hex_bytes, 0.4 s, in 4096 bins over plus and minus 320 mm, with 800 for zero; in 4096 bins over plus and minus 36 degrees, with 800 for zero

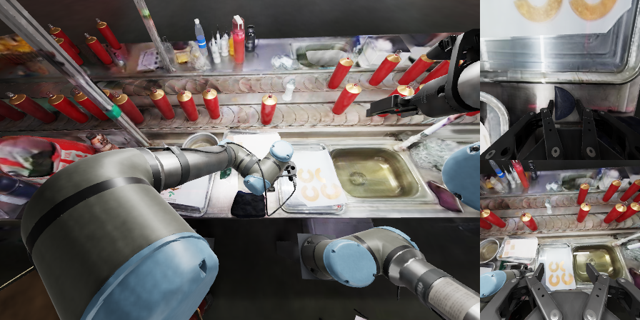R 384 336 305, 2 87 49, 100 0 -4, 87. L 117 756 248, -1 100 -5, 1 -5 -100, 52. Camera 766, -3 89 45, 100 3 0

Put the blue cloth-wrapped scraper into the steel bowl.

8008008008008008000048027FF80E800800800664
